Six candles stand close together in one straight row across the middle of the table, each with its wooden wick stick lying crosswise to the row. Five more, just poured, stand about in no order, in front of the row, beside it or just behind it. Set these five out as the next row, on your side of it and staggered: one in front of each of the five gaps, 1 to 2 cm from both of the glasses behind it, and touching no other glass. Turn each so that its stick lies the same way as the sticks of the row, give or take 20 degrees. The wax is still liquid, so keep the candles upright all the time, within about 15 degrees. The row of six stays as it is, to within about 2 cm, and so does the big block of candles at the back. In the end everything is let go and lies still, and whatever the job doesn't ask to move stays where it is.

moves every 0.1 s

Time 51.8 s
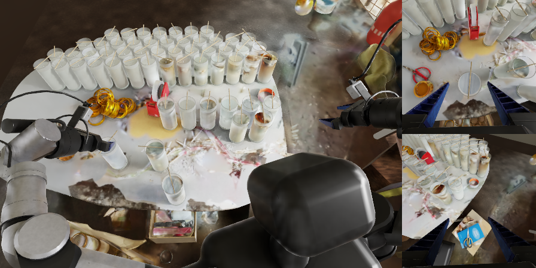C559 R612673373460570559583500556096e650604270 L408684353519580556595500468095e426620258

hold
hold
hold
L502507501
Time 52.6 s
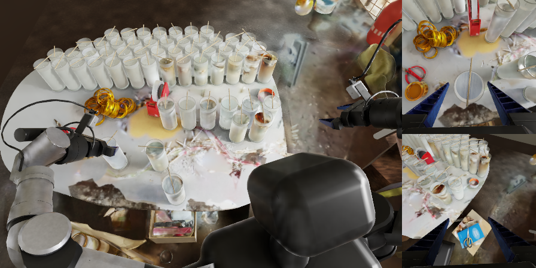C559 R612673373460570559583500556096e650604270 L409695354518580556595500469095e425623259

L502524500
L501511500
L501503500
L501499502
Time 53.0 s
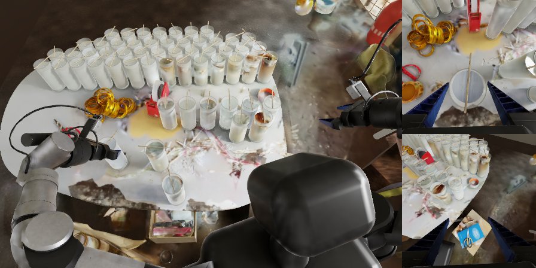C559 R612673373460570559583500556096e650604270 L409700353519581556595500468095e425625259

Le499505500
Le499505500
hold
hold
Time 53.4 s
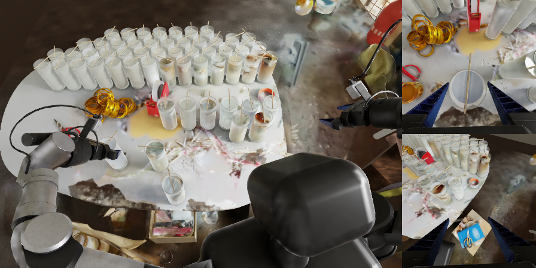C559 R612673373460570559583500556096e650604270 L409700353519581556595500468095e425626259

hold
L500499501500500500460
L499500499499500500460
L500501499499500500474
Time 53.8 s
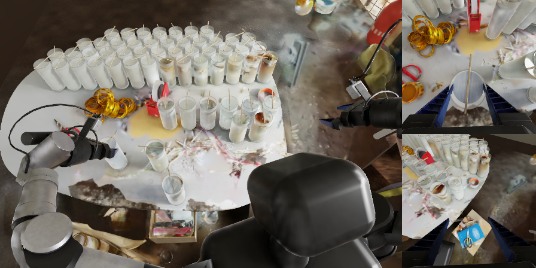C559 R612673373460570559583500556096e650604270 L409699354519581556595500468071e425626259

L500500500500500500485
L500491500500500500485
L500482500500500500485
L505468506
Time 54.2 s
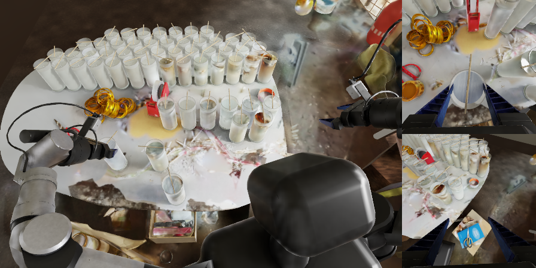C559 R612673373460570559583500556096e650604270 L410696353519582554595499468071e425624259

L509458514
L525466525502497500490
L538479533502494500490
L552489533501493500490
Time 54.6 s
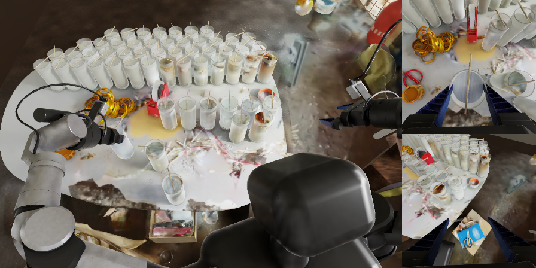C559 R612673373460570559583500556096e650604270 L421687362514582556597499476071e428619263

L553492531502491501490
L556493528502491501490e514486516
L557493525501490500490e518485520
L558493525502490500490
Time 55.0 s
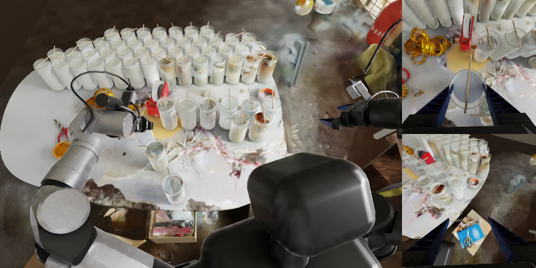C559 R612673373460570559583500556096e650604270 L443687372504582557600499494071e436613271

L557492525502490501490
L556494523502491501490
L556495525502492501490
L545504521502496501490
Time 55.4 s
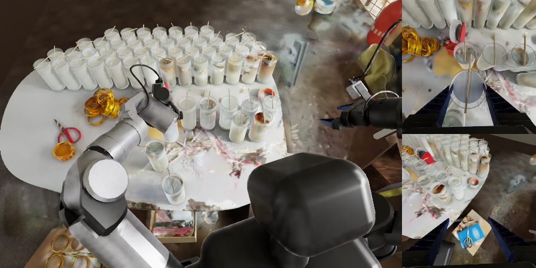C559 R612673373460570559583500556096e650604270 L464688380497582557600499508071e449607282

L532512518502498501490
L512516511
L505516506
L498508504e495510503
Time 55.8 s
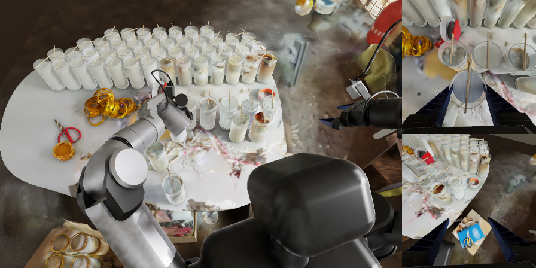C559 R612673373460570559583500556096e650604270 L471696384494581558600500509071e456609289

L501500503e494508501
L501494504
L500493504
L499494503
